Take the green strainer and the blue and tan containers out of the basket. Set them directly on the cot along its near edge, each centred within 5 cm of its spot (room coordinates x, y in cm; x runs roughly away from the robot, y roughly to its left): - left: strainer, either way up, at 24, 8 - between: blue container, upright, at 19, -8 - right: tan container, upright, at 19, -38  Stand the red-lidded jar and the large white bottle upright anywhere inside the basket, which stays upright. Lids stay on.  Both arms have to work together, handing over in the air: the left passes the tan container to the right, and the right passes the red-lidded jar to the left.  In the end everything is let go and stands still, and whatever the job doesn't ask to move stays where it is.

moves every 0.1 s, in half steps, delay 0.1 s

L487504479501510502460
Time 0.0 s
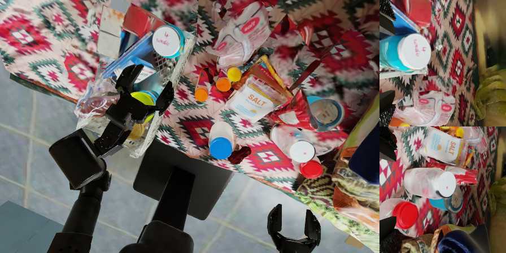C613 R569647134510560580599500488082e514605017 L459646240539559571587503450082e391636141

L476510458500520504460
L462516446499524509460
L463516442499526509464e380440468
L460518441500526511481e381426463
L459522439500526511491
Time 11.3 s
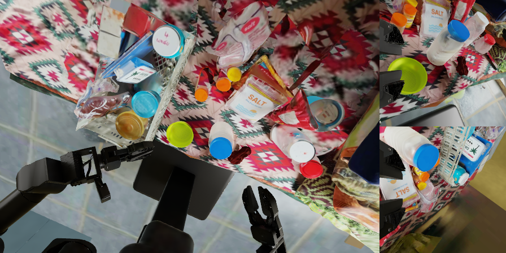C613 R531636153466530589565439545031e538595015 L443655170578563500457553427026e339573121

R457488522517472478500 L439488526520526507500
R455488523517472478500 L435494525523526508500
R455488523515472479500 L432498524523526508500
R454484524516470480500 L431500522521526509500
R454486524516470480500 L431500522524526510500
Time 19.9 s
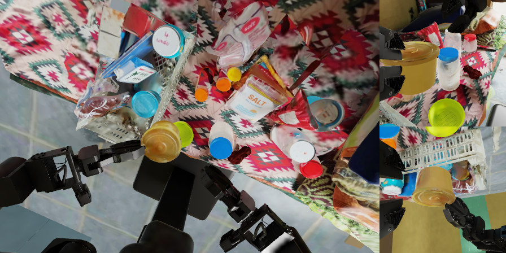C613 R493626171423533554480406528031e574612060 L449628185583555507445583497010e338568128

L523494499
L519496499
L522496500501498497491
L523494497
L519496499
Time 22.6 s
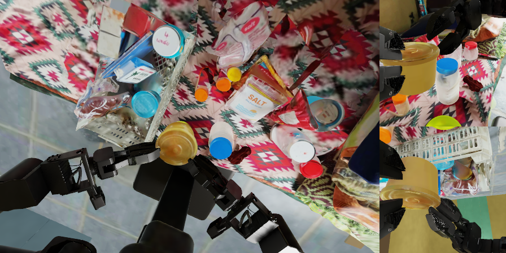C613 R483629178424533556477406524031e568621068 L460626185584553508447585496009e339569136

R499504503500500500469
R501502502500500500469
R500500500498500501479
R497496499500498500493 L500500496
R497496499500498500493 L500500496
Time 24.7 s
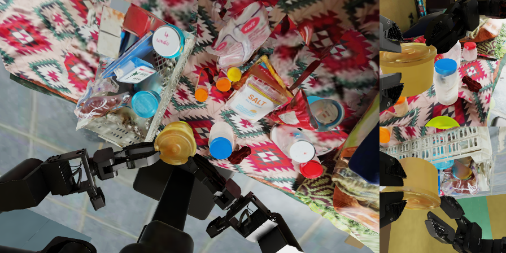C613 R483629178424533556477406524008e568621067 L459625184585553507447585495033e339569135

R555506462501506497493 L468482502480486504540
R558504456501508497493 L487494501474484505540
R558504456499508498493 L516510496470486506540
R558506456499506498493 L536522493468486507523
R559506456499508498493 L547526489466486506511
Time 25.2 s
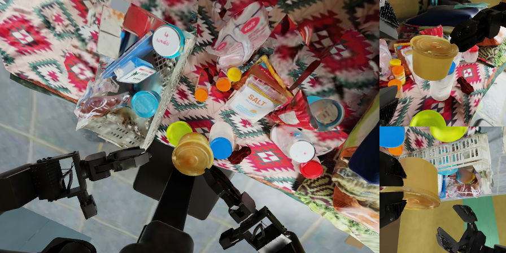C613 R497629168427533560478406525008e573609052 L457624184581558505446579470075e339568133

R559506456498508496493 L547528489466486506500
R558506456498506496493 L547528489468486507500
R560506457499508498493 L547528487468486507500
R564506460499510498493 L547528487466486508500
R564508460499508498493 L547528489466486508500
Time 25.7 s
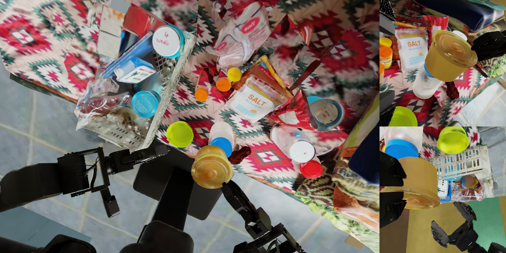C613 R510630156431533564479406526008e569599037 L469631182578563498448562441083e343569150

R563506458501508497493 L548526491467486505500
R565506458501510497493 L546526491468486507500
R565506460499508498493 L544528497468484507500
R564506460499508498493 L549526497470484506500
R564504460499510498493 L549530497468484507500
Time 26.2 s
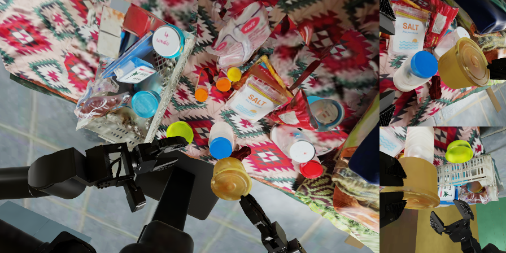C613 R525630145435533568479406526008e560596026 L482638179575565488456537418083e353571169

R563506458499508498493 L550532494468486507500
R565508458499508498493 L547536493471486508500
R565512460499510498493 L546536491474488506500e561504552
R564516460499510498493 L541536489476490506500e555506544
R562518461499508498493 L537536491481490506500
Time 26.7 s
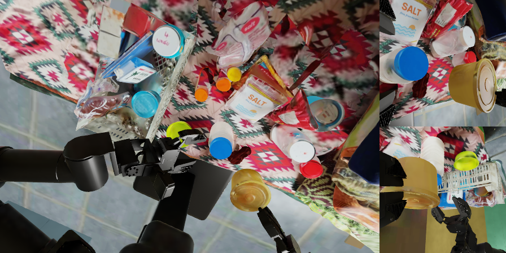C613 R539632135440533572480406527008e554595021 L494646176574565480465511407083e368573184

R561526464501508497493 L528528495486492504500
R560530466501508497493 L519522494488496503500
R557534472502508499493e501502502 L510512502494496500500
R555540475502508499493e505498502 L503504503
R546550476500506500493
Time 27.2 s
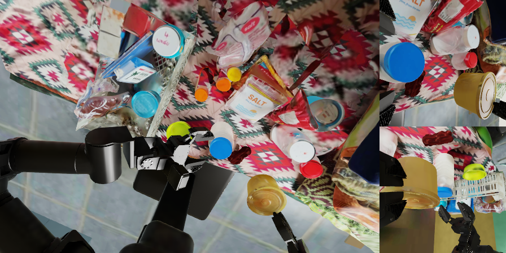C613 R553640125444534576480406527008e551597021 L500651174573564477470501405083e375576189

R542554480500506500493 L500500504
R538552486500506500493e506508508
R536554487502506499493e517490504
R530562483
R525566483499504503493
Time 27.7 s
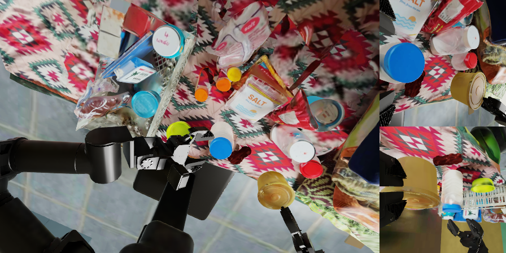C613 R563654120448534578480406528008e553600023 L500651174573564477470501405083e375576189

R521564493e522496512
R514562498e524492511
R504544494
R501538497
R503534503
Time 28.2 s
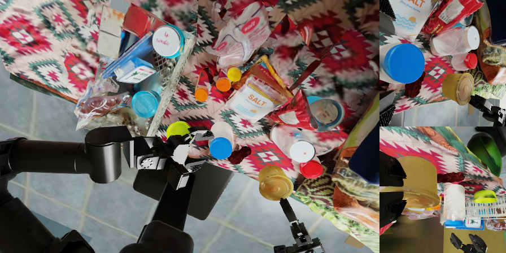C613 R566668118449533579482406528008e556600026 L500651174574564477470501405083e375576189

R503536501
R503528501
R503516501
R503514501
R504514500
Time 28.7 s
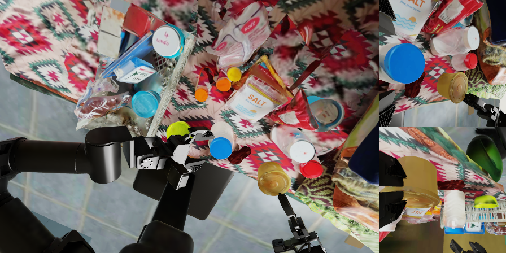C613 R566675118449533579482406528008e557603028 L500651174574564477470501405083e375576189

R503514501
R503512503
R505510502
R504510500
R504512500
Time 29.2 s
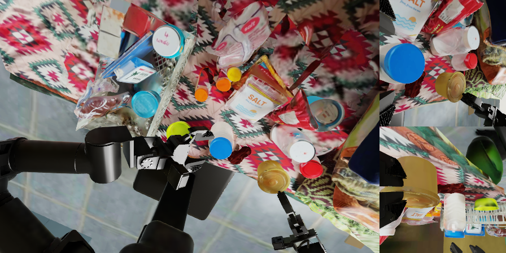C613 R566678118449533579482406528008e557604029 L500651174574564477470501405083e375576189

R503508501
R503504501499500498522
R504504500499500498522
R504504500499500498517
R502502499499500498507
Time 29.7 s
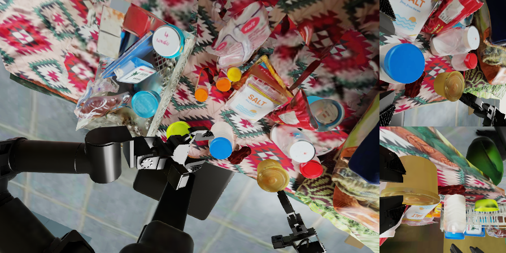C613 R566679119449533579482406528026e557604029 L500651174574564477470501405083e375576189

hold
hold
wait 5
L511512495
L522524491
L528528484
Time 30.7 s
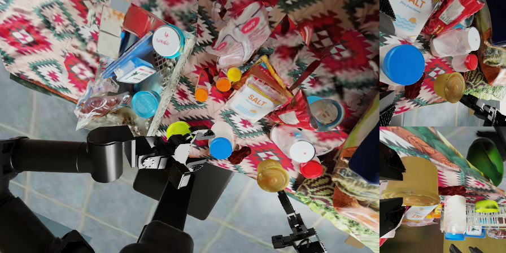C613 R566679118449534579481406528028e557604029 L501653175574564478471501404083e376577189

L526528485
L523524488
L520520490
L517516493
L514514492
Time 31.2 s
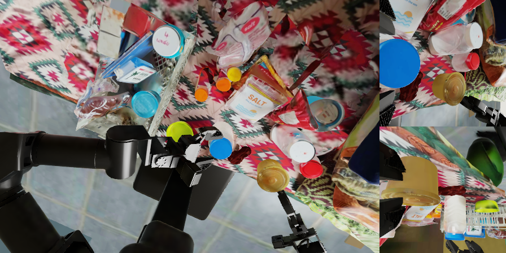C613 R566679118449534579481406528028e557604029 L508659172574564478471500404083e384581192

L511510495
L507508495
L504504498501502502460
L503502497501502502460
L502500499502500499460
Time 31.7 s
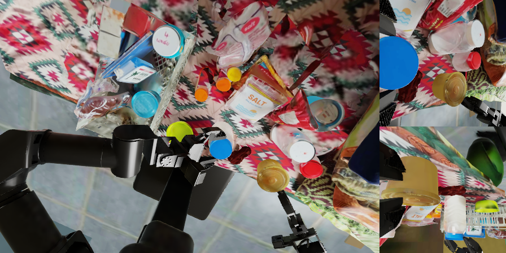C613 R566679118449534579481406528028e557604029 L509661171573564477470500405078e386582193

L502500499502500499460
L499500498500500500460
L500500500500500500460
L502482499
L501464497
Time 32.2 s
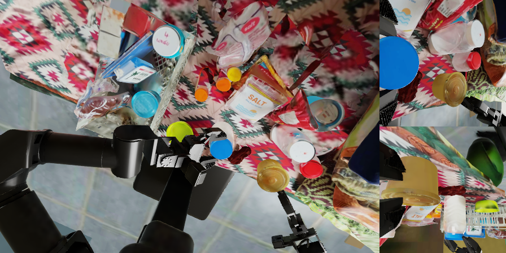C613 R566679118449534579481406528028e557604029 L509661171573565478470500404076e386581193

L504434498
L510410502
L510436504502502495490
L508470503
L504492498
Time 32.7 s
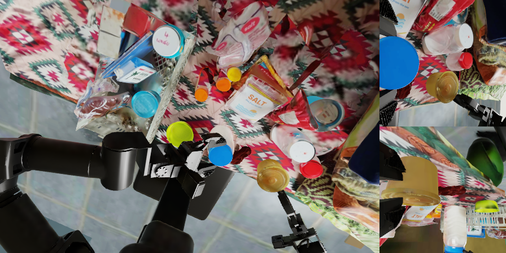C613 R566679118449534579481406528028e557604029 L509649171572565477470500405076e384576194

L504492500
L504490500
L504490500
L504492500
L504494498
L504496498
L502496499
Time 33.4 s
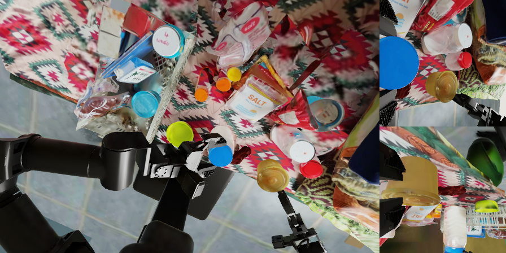C613 R566679118449534579481406528028e557604029 L509649171573565477470500405076e384576194

hold
hold
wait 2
R514492481 L500472500
R527484461 L500444500
R529478471497508508500 L499426503
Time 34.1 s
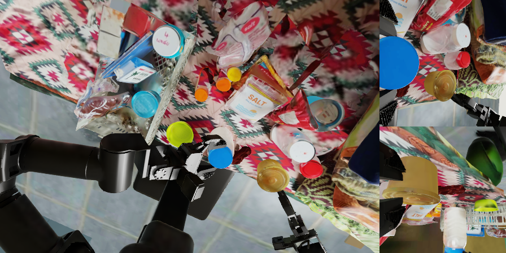C613 R568678116449533579481406528028e558603029 L509645171573565477470500405076e384574194

R521474487495514515500 L496424506
R517474495496514512500 L495434504
R517472504494520518500 L478442505
R514464514494524526500 L458446504
R515464515496524526500e496490491 L444460506
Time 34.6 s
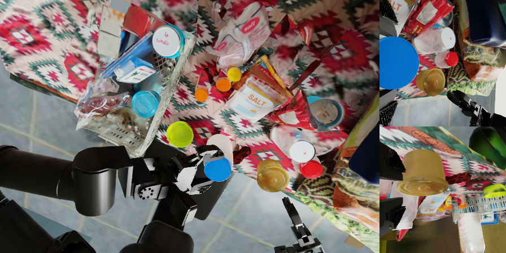C613 R572670114456530585499406533028e557601027 L506628171573564477469500405076e378566191

R517466515496524521500e500478485 L438472507
R509482505491520521500 L431488507
R504486505494518522500 L431494507
R505488507494520522500 L430498508
R505490507492522523500 L429500506
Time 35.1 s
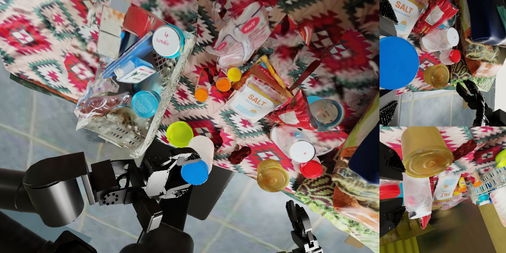C613 R576662119468525592526409533028e555598024 L490622171573564477469500405076e362565179

R502492506493522525540 L429500506
R500494506494522526540 L429500506
R499498507492524527540 L431500505
R499498509492524527528 L431498505
R497500508495524528517 L431498505
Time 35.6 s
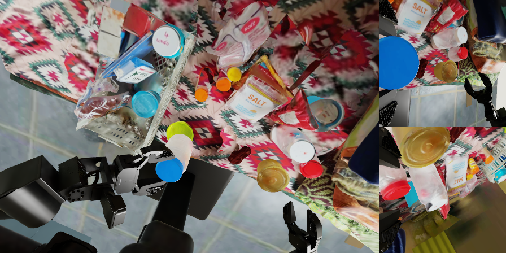C613 R579659122484525596553420529070e552592019 L471621172573564477469501405076e347567160

R497500508495524528508 L431500505
R497504508493524529500 L431500505
R498502510495524528500 L430502503e479526409
R498504510495524528500 L430500503e487528412
R497504508492524527500 L432498504
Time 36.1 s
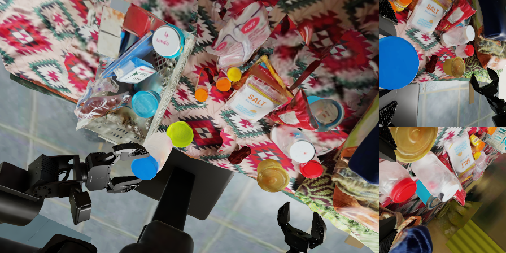C613 R581659124501528596577438517083e547586015 L453620172573565476469501405076e340571137

R498504510494526526500 L431498507
R498504510495526528500 L430502508
R498506512495524528500 L429502506
R499506513495524528500 L426502505
R500506515495526528500 L428506504
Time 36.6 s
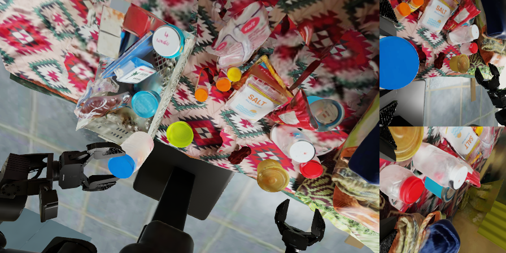C613 R583661127516536592592461499083e544582012 L436619173573564477468501405076e339574120

R501506517495526528500 L429510506
R500506522496524526500 L451536503
R503506523495522524500 L470560502
R505506526496520521500 L487570495e503516497
R507506532499518518500 L494574496e503520503
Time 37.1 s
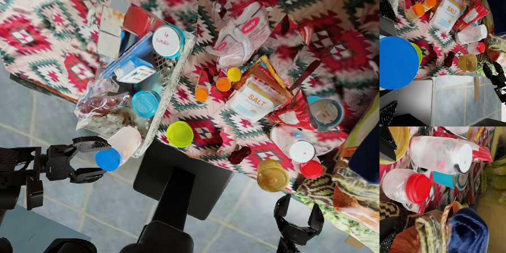C613 R584664130527547584596484478083e544582012 L424627174573565478469502405076e340575112

R505508533500514515500 L501572497
R502510532498510512500 L501572497
R506516541498510512500 L498574496
R508522549499512513500 L498570494
R505514537499508509500 L500544494
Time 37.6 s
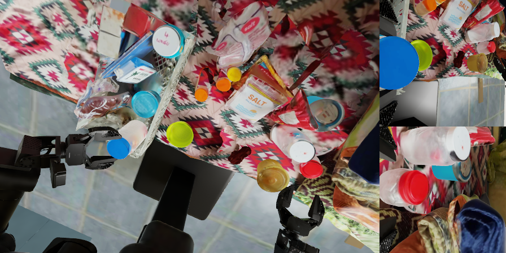C613 R586668138531552579594496466083e548588015 L423645174573565478470502405076e340579115

R505508522 L500536496
R504508514499502503500e501520508 L499538498
R503508512499504503500e499518507 L497538497
R502504510 L500530496
R501502508501502502500 L500520496
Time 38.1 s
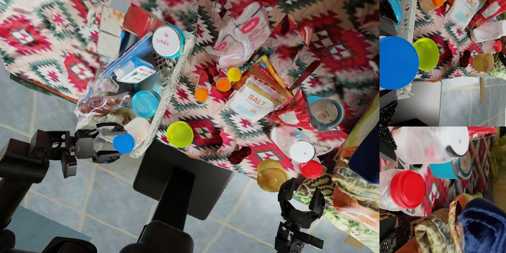C613 R587670143532554578593499463083e550593019 L423654174573564478470501405076e340580118

R502502504 L498518496
L499518498
L498518496
L498514496e501510497
L498514496
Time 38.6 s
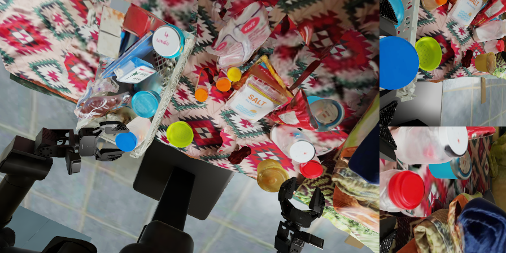C613 R587670143532554578592500462083e551594019 L424657174573564477469501405076e340581120

L499514498
L497514497
L498510496
L499508498498498501514
L499506498498500501507
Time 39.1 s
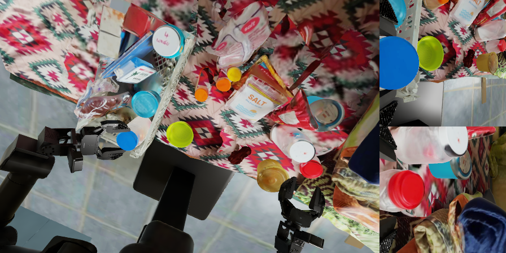C613 R587670144532554578592500462083e551594019 L423659174573564478470501405076e340582120

L498504496498500501506
L498506496
L496508495
L496506495
L497504497
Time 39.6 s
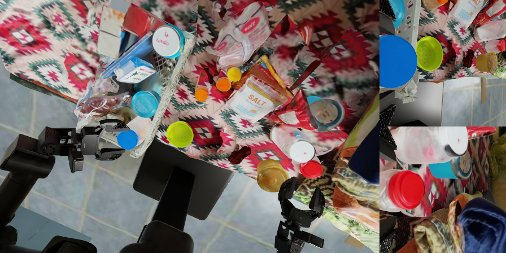C613 R587670144532554578592500462083e551594019 L424659174573564477470501405082e340582120

L497504499
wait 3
L490476502
L478452505
L479448513508502499500
L482456519513502501500
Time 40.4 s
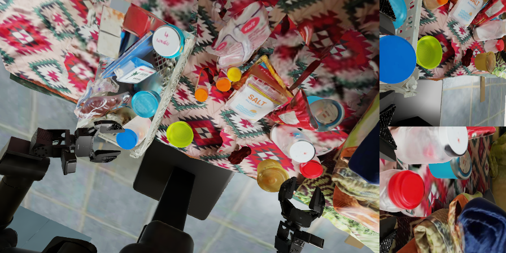C613 R587670144532554578592500462083e551594019 L420653175573565478469501405082e340581117

L489470524523506503460
L493480529532510504460
L495484530536512504460
L498486531536512504466
L500488530536512504483
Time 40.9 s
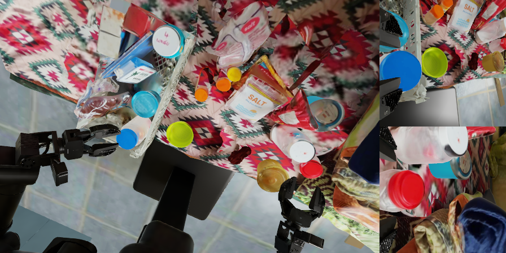C613 R587670144532554578592500462083e551594019 L417649180569571488462521410044e341581113

L498488531536512504492
L497488529536512504500
L497488529535512505500
L499490529535512505500
L499490529536512504500
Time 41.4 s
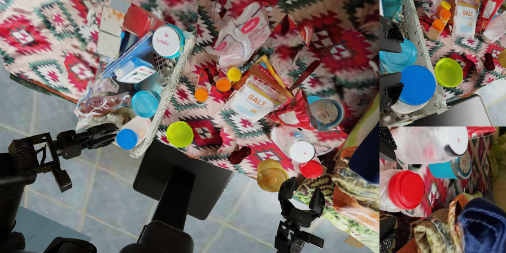C613 R587670144532554578592500462083e551594019 L416647188565576504452545425032e342584110

L498494527536512504500
L498498527536512504500
L497502525532510504500
L498506520529510503500
L500512515525508503500e515534485
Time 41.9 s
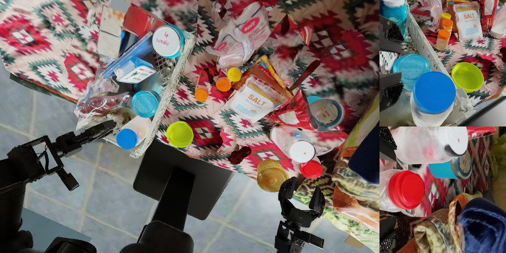C613 R587670144532554578592500462083e551594019 L416647194563574522442564450032e345589106

L500516511520506502500e517534484
L503516507518506501500
L502518504513504501500
L501516502511502500500
L501512502509502501500
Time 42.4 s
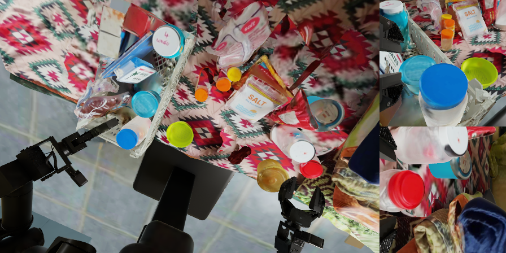C613 R587670144532554578592500462083e551594019 L415652195563572529439569461032e348595103

L501512502509504501500
L501512502509504501500
L501512502509502501500
L503506501506502500500
hold
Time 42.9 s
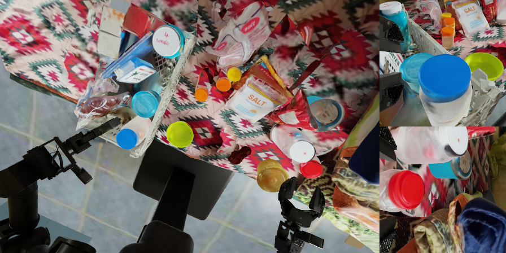C613 R587670143532554578592500462083e551594019 L415655195563570532438571467032e350598101

L502498504
hold
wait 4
R507514512 L503522503
R513528525 L509546505
R514530529 L512558504
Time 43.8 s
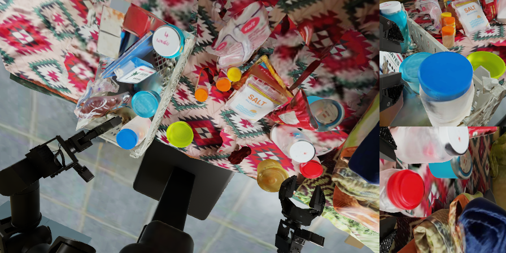C613 R588672145532554578592500462083e552596021 L416658196563570533438571469032e351600102

R512528528 L512560504
R510522524 L512556504
R509518520 L512550504
R505514513 L514538507
R503510507 L517532510
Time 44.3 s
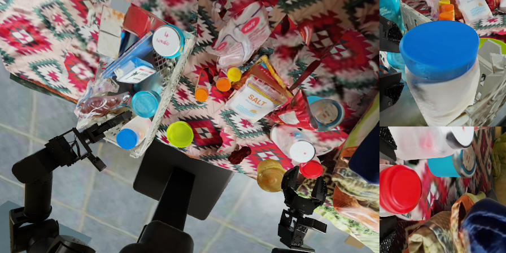C613 R590678151532554578592500462083e555602026 L419672197563570533437571469032e353606104

R502506504498500501460 L517524510
R501502502500500500460 L515520509
R501500502500500500460 L509514507
R500502500500500500460 L506510504e497498508
R500500500500500500460 L502512499499498503468e495496504
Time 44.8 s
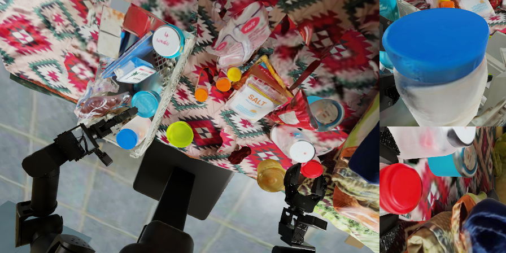C613 R591679152532554577592500462072e556603027 L423676200564569533438572469032e355609107

R500500500500500500460 L498512496497498503468
R500482500 L498510494496500502477
R500464500 L499508492496500502484
R501440502 L497500493498500501484
R501428502 L497492493498500501484
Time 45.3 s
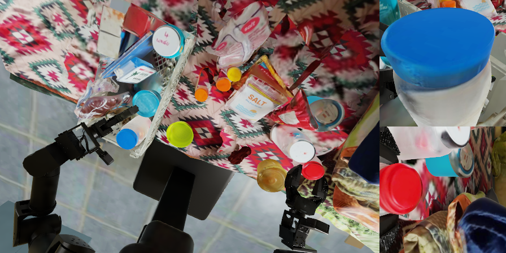C613 R591674152532555577592500461072e556601026 L423677200564570533438572469017e354609108

R501446502 L498494494
R501476502e493498494 L498488496
Re493506499 L497482499
L498474501
R500494504 L498470501
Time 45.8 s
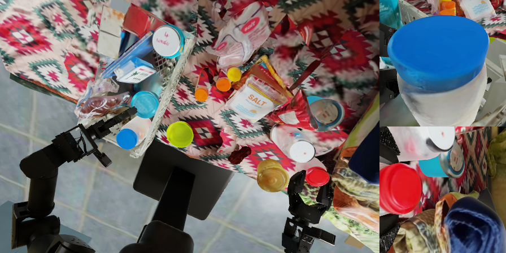C613 R591667151532555577592500462072e556598024 L422674199563570533438571468016e353607107

R499496503 L500468500
L497470499
L497470499
L498472501
L500476500
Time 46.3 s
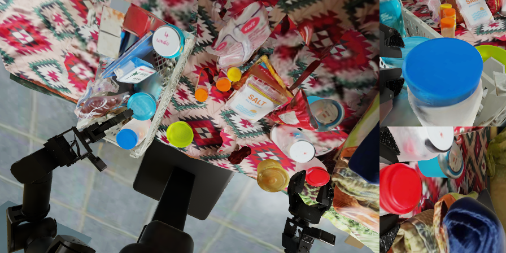C613 R591667152532555577592500462072e556598024 L421667199563570533437571468016e352605106

L500480500
L500484500
L500486500
L500488500
L500488500
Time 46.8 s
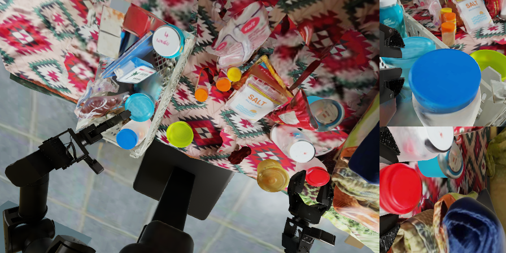C613 R591667152532555577592500462072e556598024 L421663200563570533437571468016e351603106

L500488500
L500488500
L500492500
L502496499
hold
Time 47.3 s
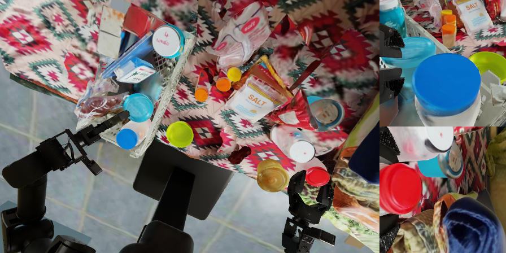C613 R591667152532555577592500462072e556598024 L421662200563570533437571468015e350602106

hold
R500472500 L501470497501502497490
R500444500 L501440497
R502444499499498498490 L502426499503504497490
R501458497499496498490 L504426498503506497490
R498468496499494498490 L504428498503506497490
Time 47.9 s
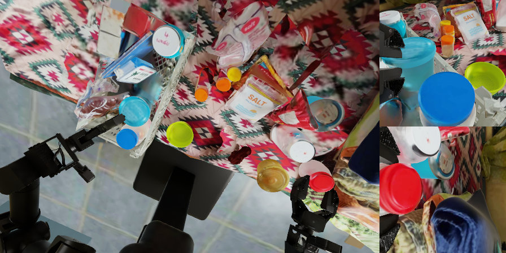C613 R591657152531554578593500462072e556595022 L421650199565569532439573470015e349600106

R492468492500484500490 L525436492502508495490
R488468488498474501490 L543446484502510495490
R499482487497484499490 L532470489501508497490
R497486488499480498490 L538488486501508497490
R486484486500468500490 L555496481501508497490
